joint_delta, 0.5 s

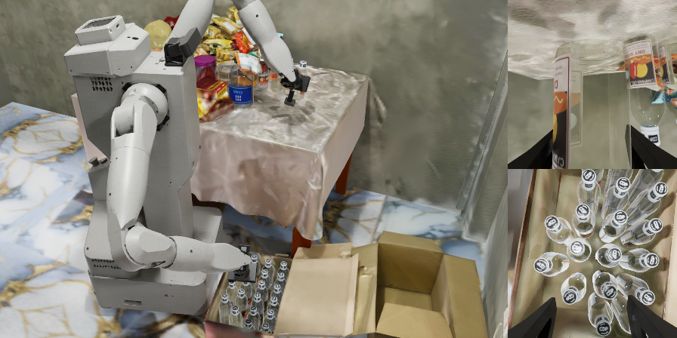R joints -21 -65 69 99 -9 -11 36, 354 -256 327, 2 46 -89, 100 0 3, 57. L joints -30 167 4 -118 16 42 61, 522 418 847, 20 85 -48, -95 28 10, 54. Camera 525 -1473 1678, -9 82 -56, 99 11 0

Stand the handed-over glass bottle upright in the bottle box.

R476460475568461485534501 L519546521456474483455459
